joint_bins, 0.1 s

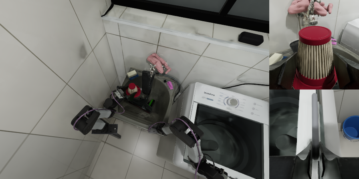R joints -142 95 42 26 -33 -3, -274 -556 88, -26 -89 -38, -91 35 -20, 13. L joints -32 78 10 86 17 -6, 265 0 208, 61 -73 30, -77 -64 1, 73. Camera -128 -37 970, 46 2 -89, 1 -100 -2

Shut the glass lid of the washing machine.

128 127 128 128 128 128 116 128 128 128 128 128 128 118
